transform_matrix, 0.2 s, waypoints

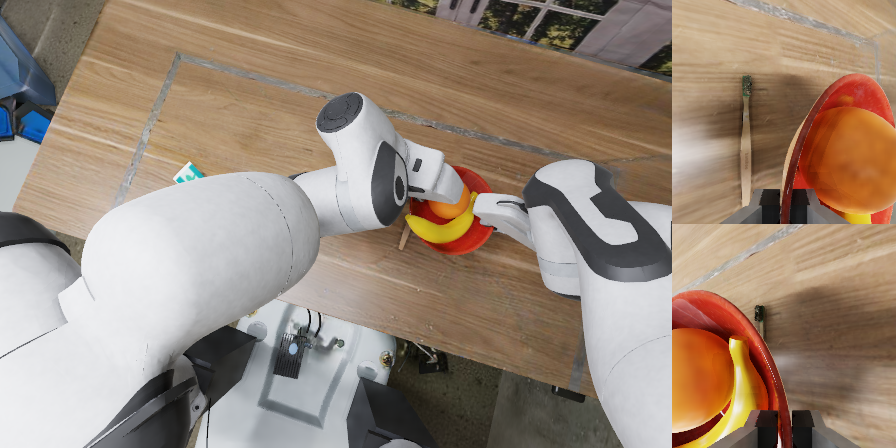R 508 -240 130, 3 53 -85, 0 -85 -53, 8. L 509 -89 141, 0 -54 -84, -1 -84 54, 5. Camera 291 -10 865, 16 5 -99, 34 -94 0
right matrix: 1.000 -0.004 0.026 0.508 -0.017 -0.850 0.527 -0.240 0.020 -0.527 -0.850 0.130; gripper: 0.008
left matrix: 1.000 -0.015 0.000 0.509 -0.012 -0.842 -0.540 -0.089 0.008 0.540 -0.842 0.141; gripper: 0.005

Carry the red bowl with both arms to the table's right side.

right matrix: 1.000 0.002 -0.004 0.521 0.003 -0.845 0.534 -0.287 -0.002 -0.534 -0.845 0.129; gripper: 0.001
left matrix: 1.000 0.005 0.001 0.524 0.005 -0.849 -0.529 -0.135 -0.002 0.529 -0.849 0.127; gripper: 0.002
